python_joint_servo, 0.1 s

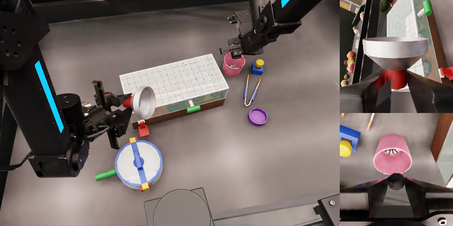R joints -8 160 92 5 -6 -7, 518 -305 102, 45 3 -89, -2 100 2, 26. L joints -14 156 45 83 32 -98, 375 59 171, 59 -69 -42, -58 1 -82, 30. Camera 32 38 713, 47 -11 -88, -24 -97 0
right.servo_j([-0.139, 2.790, 1.610, 0.079, -0.103, -0.115])
right.gripper.move(0.026)
left.servo_j([-0.249, 2.728, 0.782, 1.446, 0.558, -1.707])
left.gripper.move(0.030)

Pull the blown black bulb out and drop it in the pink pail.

right.servo_j([-0.142, 2.884, 1.675, 0.099, -0.085, -0.106])
right.gripper.move(0.000)
left.gripper.move(0.000)
